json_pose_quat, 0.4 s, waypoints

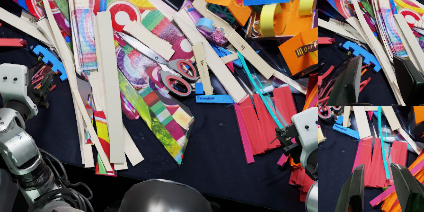R 277 -191 151, 53 40 -74, 59 -81 -1, 30. L 278 323 111, 84 -2 -54, 6 -99 14, 37. Camera 105 26 953, 19 5 -98, 23 -97 0
{"right": {"position": [0.277, -0.191, 0.151], "rotation": [0.116, -0.888, -0.287, -0.338], "gripper": 0.030}, "left": {"position": [0.278, 0.323, 0.111], "rotation": [0.046, 0.874, 0.060, 0.479], "gripper": 0.037}}

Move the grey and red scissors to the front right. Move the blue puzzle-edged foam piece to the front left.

{"right": {"position": [0.324, -0.070, 0.098], "rotation": [0.155, -0.850, -0.428, -0.265], "gripper": 0.029}, "left": {"position": [0.318, 0.343, 0.066], "rotation": [-0.043, 0.859, 0.286, 0.423]}}
